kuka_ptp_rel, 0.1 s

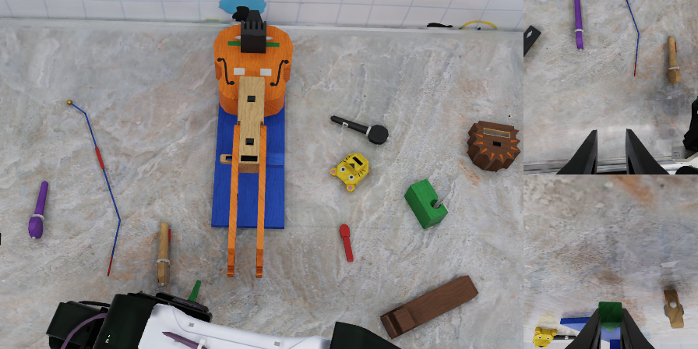R joints 75 133 110 -68 30 -89, 202 97 47, 48 -17 -86, 29 96 -2, 13. L joints 6 69 80 -83 8 4, 229 306 237, 33 -11 -94, 1 -99 12, 18. Camera 1 8 841, 47 -2 -88, 1 -100 2

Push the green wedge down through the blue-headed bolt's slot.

R: PTP_REL {A1 0.00, A2 0.10, A3 0.32, A4 -0.19, A5 0.03, A6 0.00}
R: GRIP(0.0)
L: GRIP(17.6)
